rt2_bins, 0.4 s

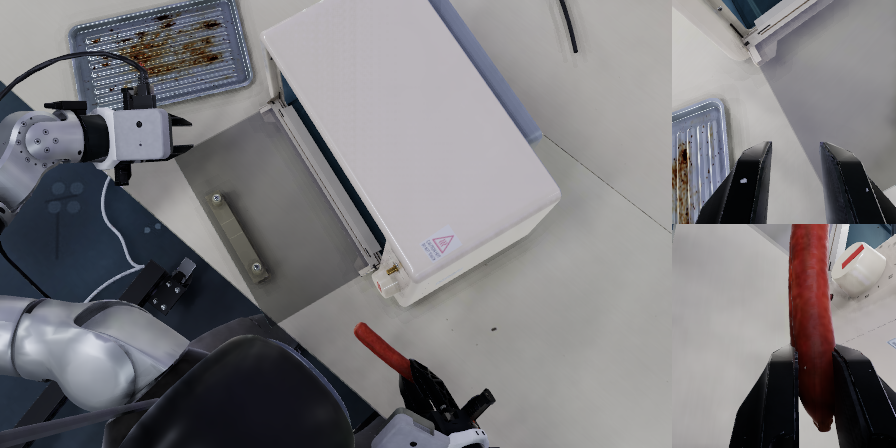R 168 -52 98, 31 84 -44, 80 1 60, 12. L 188 309 92, 69 -32 -65, -65 -67 -36, 20. Camera 69 -39 919, 19 18 -97, 69 -73 0

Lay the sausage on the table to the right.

0 142 88 123 127 157 104 234 142 170 111 126 142 156 191
